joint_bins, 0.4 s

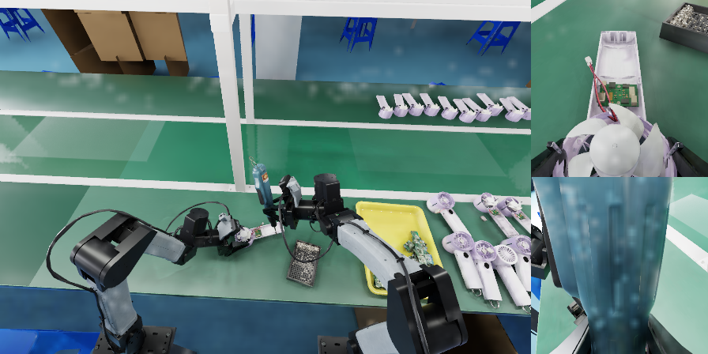R joints 20 88 56 0 -53 -10, 331 -51 203, 21 92 -32, 91 -30 -27, 31. L joints -26 110 36 42 40 22, 318 38 30, 31 -86 -42, -94 -34 1, 63. Camera -57 -54 832, 63 2 -78, 5 -100 1

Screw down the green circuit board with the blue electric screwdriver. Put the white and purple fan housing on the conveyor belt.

115 113 142 53 155 122 0 131 83 124 94 126 127 83
